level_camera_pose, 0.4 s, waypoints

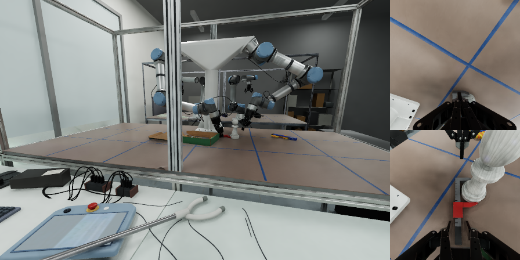R 222 320 1382, 35 93 10, 26 1 -97, 40. L 418 276 1423, -37 92 -10, 26 0 -97, 0. Camera 341, 0 20 98, 100 0 0
R556580595535593510526501403040 L605569606463592490526500403000

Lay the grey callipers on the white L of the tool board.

R555580595535593510526501403000 L605569606463592490526500404000
